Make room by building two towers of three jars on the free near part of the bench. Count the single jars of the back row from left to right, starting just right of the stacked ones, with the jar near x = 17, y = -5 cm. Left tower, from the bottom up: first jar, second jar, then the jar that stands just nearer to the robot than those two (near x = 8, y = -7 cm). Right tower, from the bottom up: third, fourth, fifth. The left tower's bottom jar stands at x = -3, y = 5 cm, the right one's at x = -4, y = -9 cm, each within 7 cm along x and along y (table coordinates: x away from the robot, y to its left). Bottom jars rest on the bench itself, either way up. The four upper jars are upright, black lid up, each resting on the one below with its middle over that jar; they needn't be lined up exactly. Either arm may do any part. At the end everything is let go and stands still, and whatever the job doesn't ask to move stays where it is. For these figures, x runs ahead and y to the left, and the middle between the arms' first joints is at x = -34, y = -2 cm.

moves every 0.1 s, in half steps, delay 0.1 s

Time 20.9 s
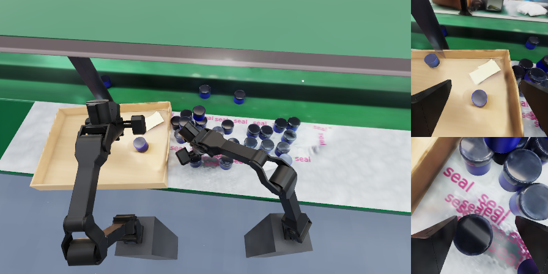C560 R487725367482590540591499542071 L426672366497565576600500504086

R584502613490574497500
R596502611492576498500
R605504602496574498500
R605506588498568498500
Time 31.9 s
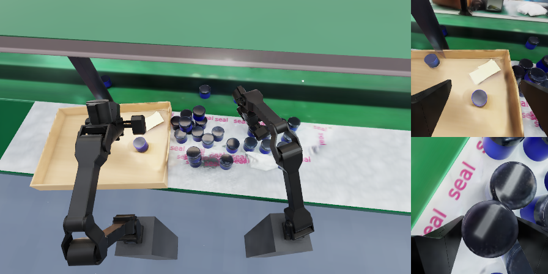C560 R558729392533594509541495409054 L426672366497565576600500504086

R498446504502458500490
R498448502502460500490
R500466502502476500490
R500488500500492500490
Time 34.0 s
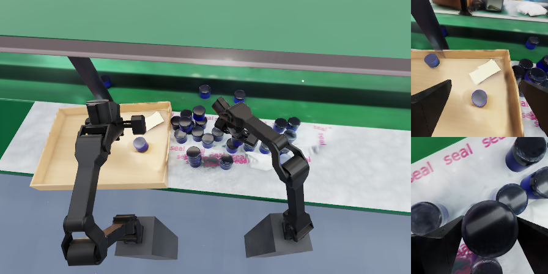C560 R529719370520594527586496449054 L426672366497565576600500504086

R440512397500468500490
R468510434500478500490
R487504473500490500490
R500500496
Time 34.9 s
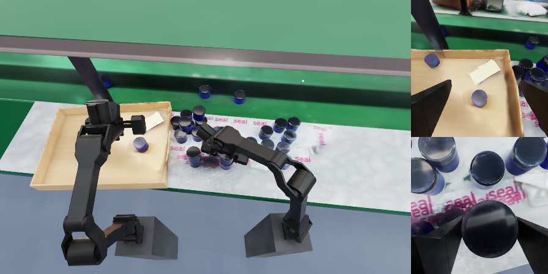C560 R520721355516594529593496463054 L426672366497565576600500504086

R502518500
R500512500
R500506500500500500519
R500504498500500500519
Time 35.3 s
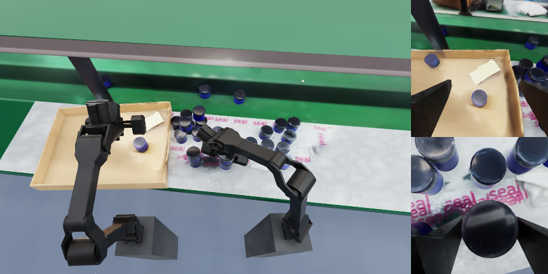C560 R520723355516594530593496463058 L426672366497565576600500504086

R502506500500502500514
hold
hold
hold
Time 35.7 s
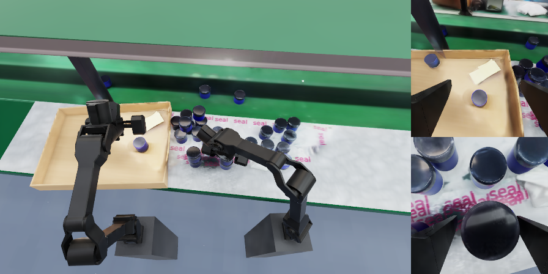C560 R520723355516594530593496463072 L426672366497565576600500504086

hold
R500462500
R500422500
R498438502
R500478498
hold
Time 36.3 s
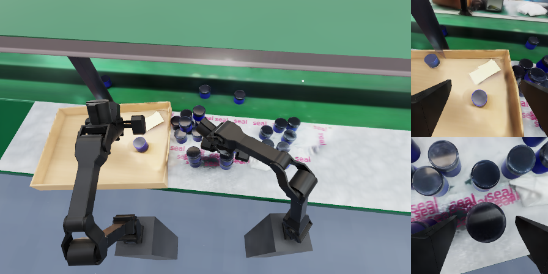C560 R520714356516594530593496463072 L426672366497565576600500504086

hold
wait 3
R495500510
R488504531
R479508561504502498500
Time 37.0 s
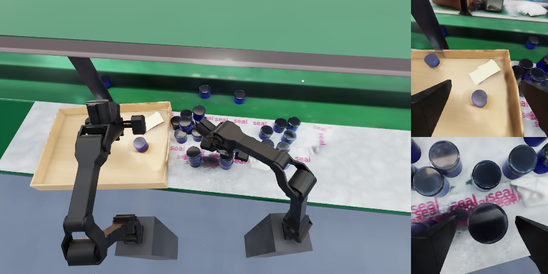C560 R519714358516594530593496462072 L426672366497565576600500504086

R473516585506502498500
R470524601506502498500
R476532607506504498500
R484538605504504496500
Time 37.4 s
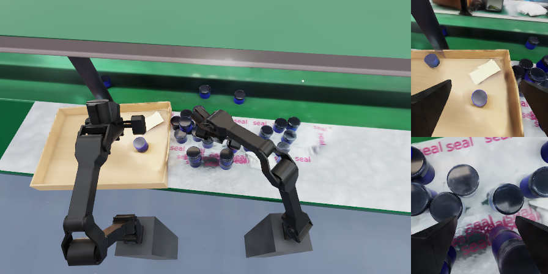C560 R514719376517593533592497461072 L426672366497565576600500504086

R491540592504504496500
R498534572
R500520544
R499508518
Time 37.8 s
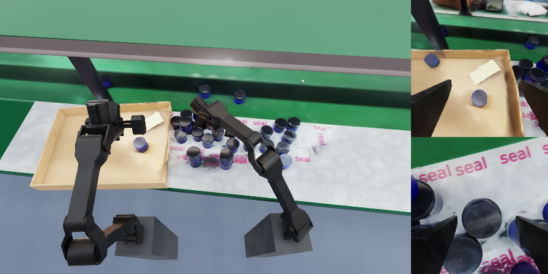C560 R513727391520592534591496459072 L426672366497565576600500504086

R502500504
hold
hold
hold
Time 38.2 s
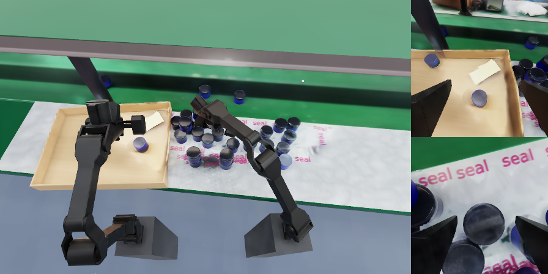C560 R513727391520592533591495459072 L426672366497565576600500504086

hold
R498510500502504500500
R494518500504508500500
R496524500502506500500
R500528500
R502532500
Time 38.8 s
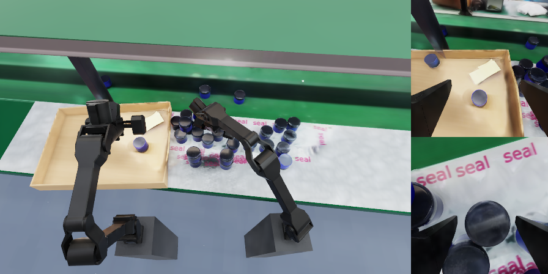C560 R512731391521592534590496456072 L426672366497565576600500504086

R502530500
R502520500
R500512500
R500504502500500500472
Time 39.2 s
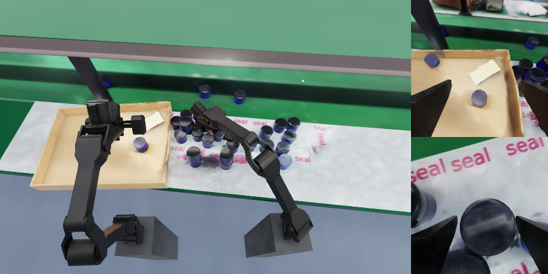C560 R513735391521592534589496456072 L426672366497565576600500504086

R500500502500500500472
R500500502500500500485
R502500500500500500491
R502500500500500500491
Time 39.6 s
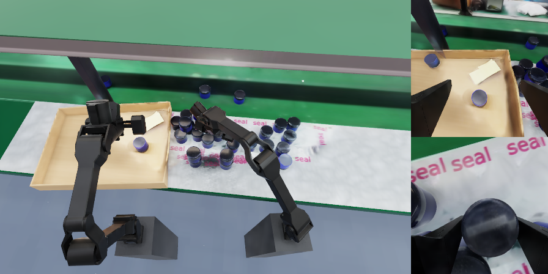C560 R513735391521592534590496456054 L426672366497565576600500504086

R500500500500500500491
R500472500
R500444500
R498430502502484500490
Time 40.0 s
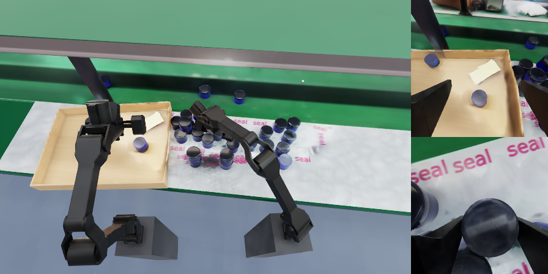C560 R512731391521592534590496456054 L426672366497565576600500504086

R498434502502468500490
R498438502500458500490
R500440500500458500490
R481444477500458500490
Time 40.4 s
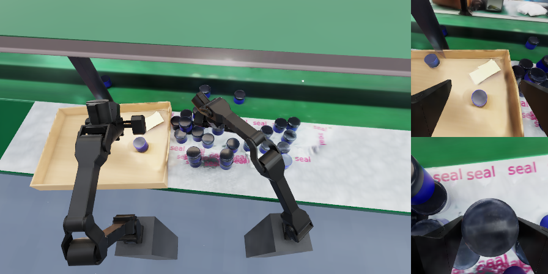C560 R511718391511592537598496479054 L426672366497565576600500504086

R462448454500458500490
R449450441500458500490
R453450441500458500490
R474468467502476500490
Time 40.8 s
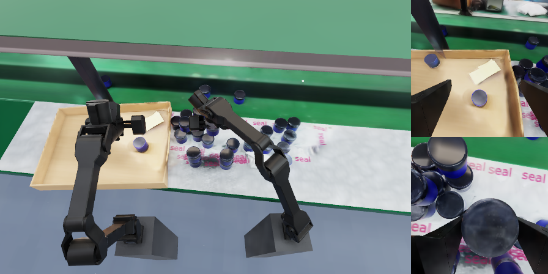C560 R502708381500592538600497508054 L426672366497565576600500504086

R493488490502492500490
hold
hold
hold
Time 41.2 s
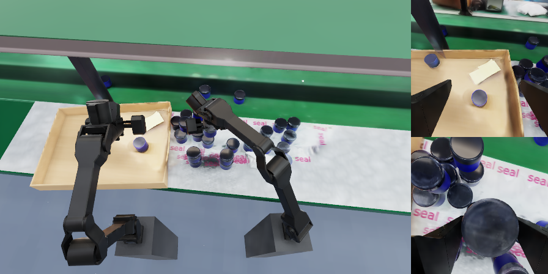C560 R501706380498592538599497512054 L426672366497565576600500504086

hold
R471502472498490500490
R417506411498464500490
R382510359500442500490
R403510370500448500490
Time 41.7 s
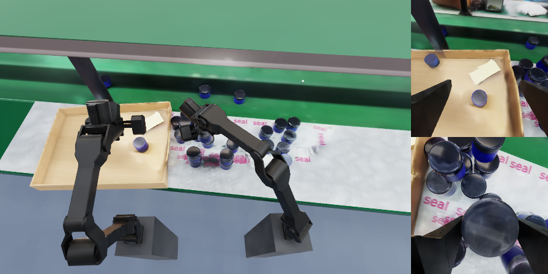C560 R487708364490593536594497533054 L426672366497565576600500504086

R457504438500476500490
R495498490
R504498504
hold
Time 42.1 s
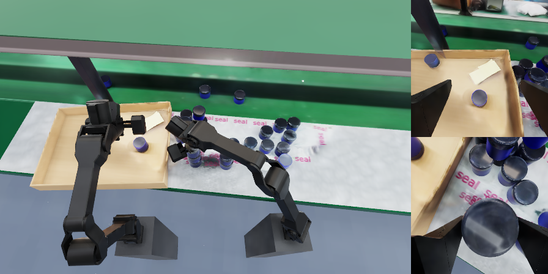C560 R482708356486593535590497543054 L426672366497565576600500504086

hold
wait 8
R500508502
R500514502
R500514502
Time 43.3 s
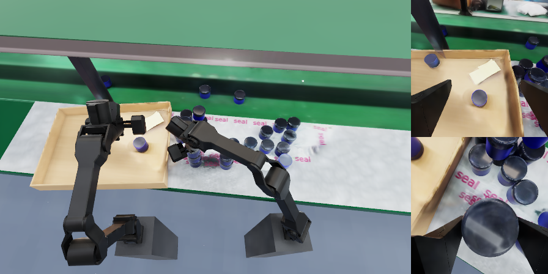C560 R481709356486593535590497543054 L426672366497565576600500504086

R500512502
R500504500500500500519
R502504500500500498519
R500504500498500498514
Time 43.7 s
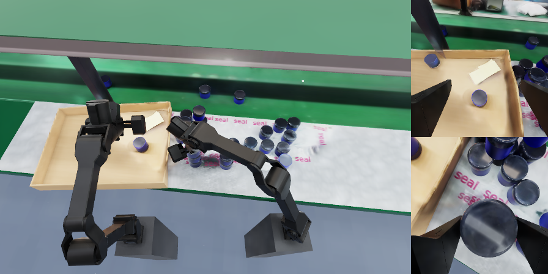C560 R482710357486592536590497543076 L426672366497565576600500504086

R500504498
hold
hold
hold
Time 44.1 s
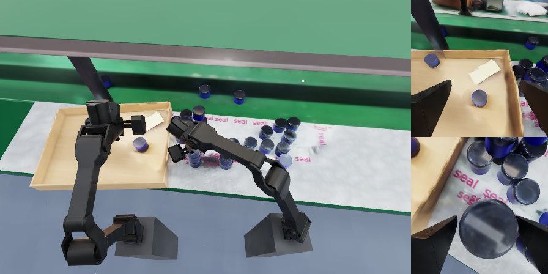C560 R482711357487593535590497543071 L426672366497565576600500504086

R500458500
R498412500
R535404516502516500500
R575426528500534500500
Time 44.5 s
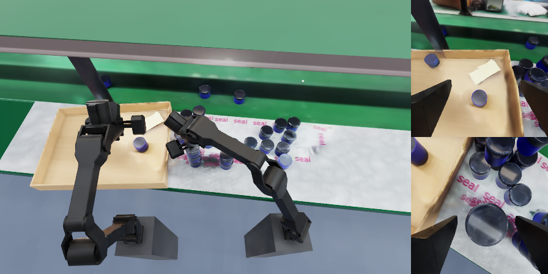C560 R483697357487593535591497541071 L426672366497565576600500504086

R555466523500526500500
R520488507500508500500
hold
hold
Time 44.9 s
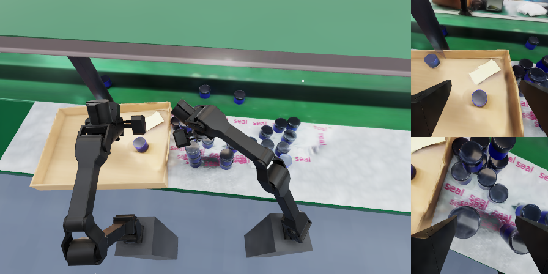C560 R490693361491592537595497530071 L426672366497565576600500504086

hold
R502504500
hold
hold
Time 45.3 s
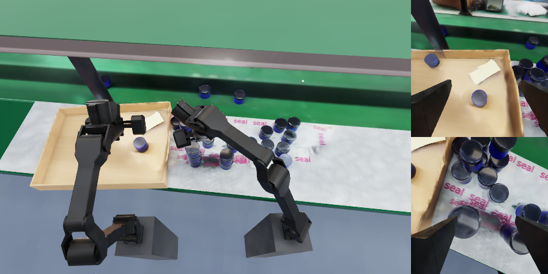C560 R490693361492593537595497530071 L426672366497565576600500504086

hold
R509504511500506500500
R534518540500520500500
R572538574498538500500
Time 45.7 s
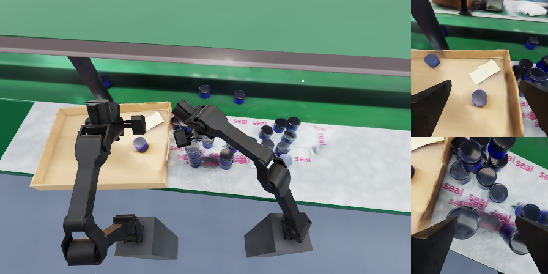C560 R493694363493593537597497525071 L426672366497565576600500504086

R613558598498554500500
R646572608500566500500
R675582602500572500500
R694586585500576500500
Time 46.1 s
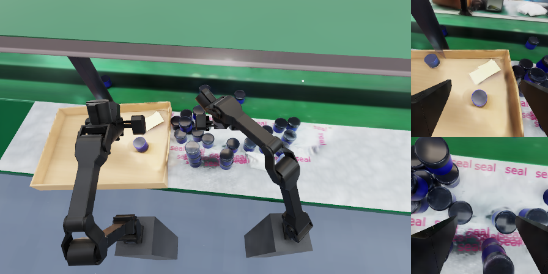C560 R522708384510593536598497482071 L426672366497565576600500504086

R699584559500574500500
R691580533500570498500
R666568511500560498500
R626552497500546500500
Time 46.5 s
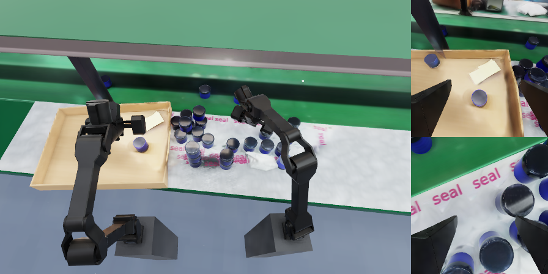C560 R561723392527592528579495438071 L426672366497565576600500504086

R578532494502528500500
R530512496502512500500
R504502498
hold
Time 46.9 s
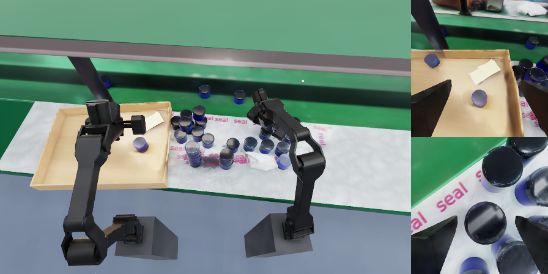C560 R571727391530592525570496429071 L426672366497565576600500504086

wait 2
R502508500
R504516502498500498500
R502524500
R500530500
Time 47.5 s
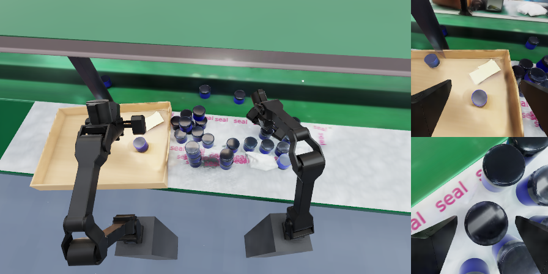C560 R571729391531592525570495429071 L426672366497565576600500504086

R500532500
R500530498
R500520498
R502512498
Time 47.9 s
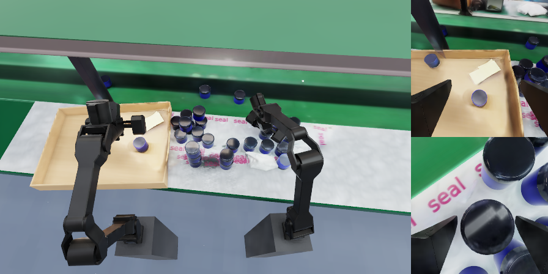C560 R571735391531592525570495429071 L426672366497565576600500504086

R502504500500500500472
R500504498500500500472
R500502500500500500485
R500502498500500500491
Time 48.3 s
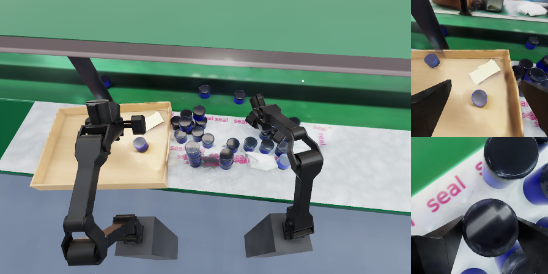C560 R571735391531592525570496429054 L426672366497565576600500504086

R500500500500500500491
R500502500500500500491
R500474500
R500444498
R500432502500484500490
R500436502500466500490
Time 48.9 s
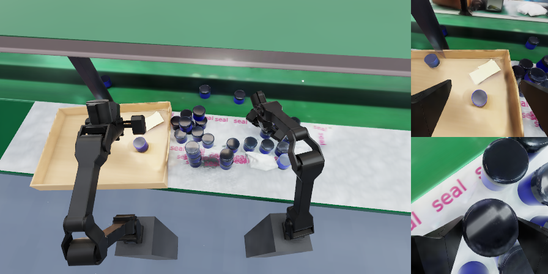C560 R571727391530592525572495431054 L426672366497565576600500504086

R500438502500458500490
R498436502500458500490
R473440484502458500490
R452448465502458500490
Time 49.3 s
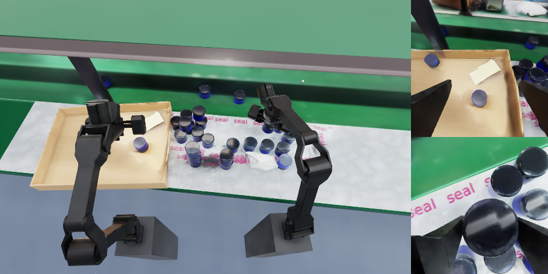C560 R569715391521592532589496455054 L426672366497565576600500504086

R438450457500458500490
R440450457500460500490
R465468474500476500490
R488488491500492500490
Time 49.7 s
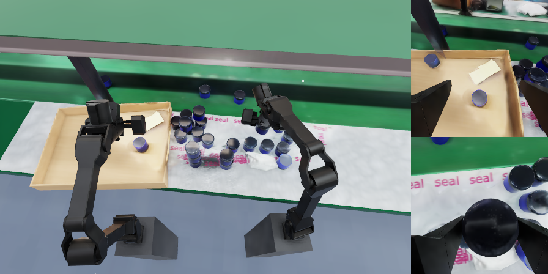C560 R557706383511592537598496480054 L426672366497565576600500504086

hold
hold
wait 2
R486500495
R455502480
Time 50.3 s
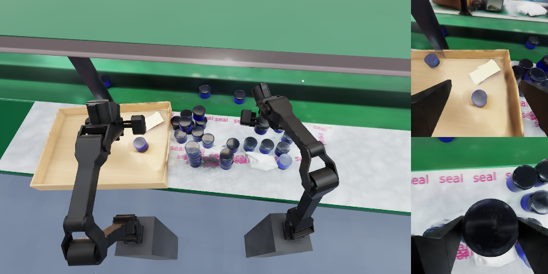C560 R556707383511593536598496479054 L426672366497565576600500504086

R412504457498500502490
R385506434
R374506415
R381508405500498500490
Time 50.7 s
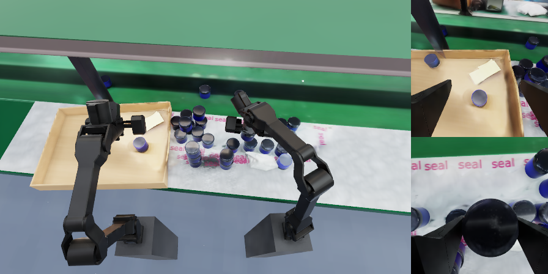C560 R536707371511593536598496479054 L426672366497565576600500504086

R399504408
R424502422502498500490
R455500449
R483502479
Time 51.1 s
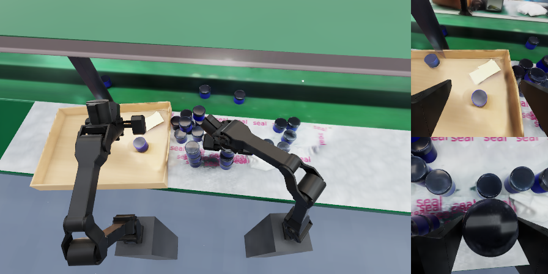C560 R519708356510592538598497481054 L426672366497565576600500504086

R498500496
hold
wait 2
R502508502
R502514502
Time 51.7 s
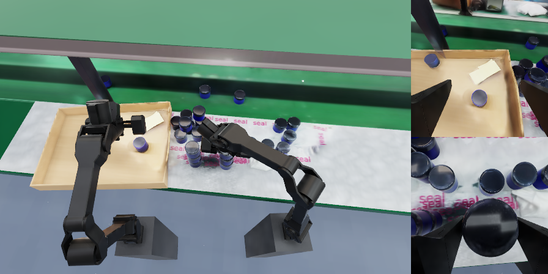C560 R519708355511592537598496481054 L426672366497565576600500504086

R502514500
R500512500
R500506500500500500519
R500504500500500500519
